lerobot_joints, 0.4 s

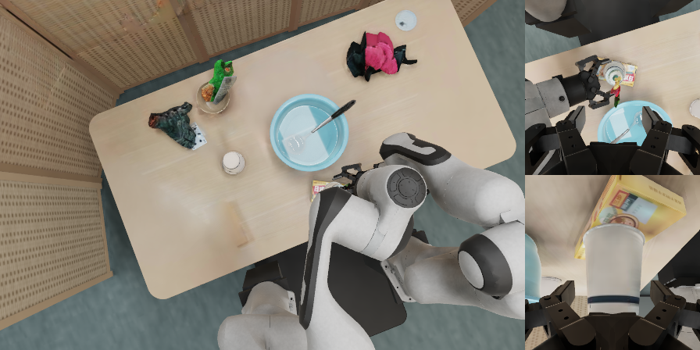R joints -4 4 4 -164 80 124 -31, 281 -93 87, -2 81 -58, -100 -3 -1, 85. L joints -20 -25 -27 -134 -11 112 107, 280 -87 357, 2 -1 -100, 22 98 0, 65. Camera 325 154 1329, 7 -2 -100, -32 -95 -1
{"right_j1.pos": -4.1, "right_j2.pos": 3.8, "right_j3.pos": 3.8, "right_j4.pos": -164.5, "right_j5.pos": 80.4, "right_j6.pos": 124.5, "right_j7.pos": -31.4, "right_grip.pos": 100, "left_j1.pos": -20.0, "left_j2.pos": -24.9, "left_j3.pos": -27.1, "left_j4.pos": -133.7, "left_j5.pos": -11.2, "left_j6.pos": 112.1, "left_j7.pos": 106.8, "left_grip.pos": 76}

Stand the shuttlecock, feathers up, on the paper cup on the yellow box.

{"right_j1.pos": -9.3, "right_j2.pos": -4.6, "right_j3.pos": -1.4, "right_j4.pos": -166.6, "right_j5.pos": 67.8, "right_j6.pos": 120.1, "right_j7.pos": -24.6, "right_grip.pos": 100, "left_j1.pos": -20.0, "left_j2.pos": -24.0, "left_j3.pos": -26.9, "left_j4.pos": -132.2, "left_j5.pos": -11.4, "left_j6.pos": 110.0, "left_j7.pos": 107.4, "left_grip.pos": 77}
